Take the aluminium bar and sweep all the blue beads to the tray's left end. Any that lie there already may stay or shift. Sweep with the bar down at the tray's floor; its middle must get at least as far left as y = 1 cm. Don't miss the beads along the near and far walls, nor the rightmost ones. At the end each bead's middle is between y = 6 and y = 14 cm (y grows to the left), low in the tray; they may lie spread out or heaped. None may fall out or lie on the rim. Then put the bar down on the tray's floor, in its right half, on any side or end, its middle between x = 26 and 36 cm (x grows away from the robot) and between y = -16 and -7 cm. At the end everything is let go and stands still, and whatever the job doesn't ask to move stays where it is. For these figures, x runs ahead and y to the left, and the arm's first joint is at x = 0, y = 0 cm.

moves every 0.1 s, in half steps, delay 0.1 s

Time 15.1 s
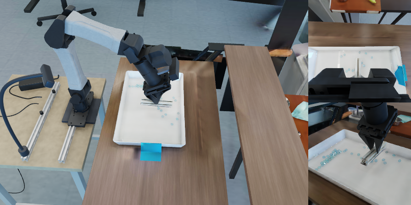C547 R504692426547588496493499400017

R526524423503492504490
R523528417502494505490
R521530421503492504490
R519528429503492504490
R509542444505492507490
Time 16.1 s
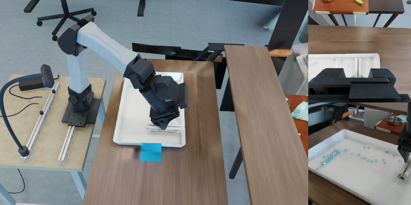C547 R510700401548587496493500400017

R479540554502502505490
R483532568503502506490
R488532579504502509490
R488530579504504509490
R488530579503506508490
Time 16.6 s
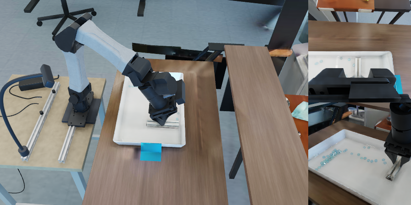C547 R510702410549587497494500400017

R486530579503508508490
R483530577502508510490
R481530576502508510490
R482530574502508510490
R483530572500508509490
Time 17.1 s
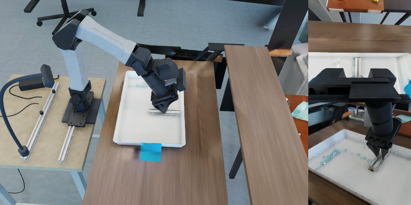C547 R512702425549587497495500400017

R485530573500508509490
R487530572500508509490
R490530571500508509490
R492530568500508509490
R493530566498508508490
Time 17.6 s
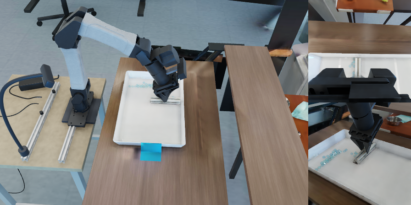C547 R513702441549587498495500400017

R495530567497508510490
R496530568497508510490
R499528567498508508490
R499514549497506505490
R501500532498502504490
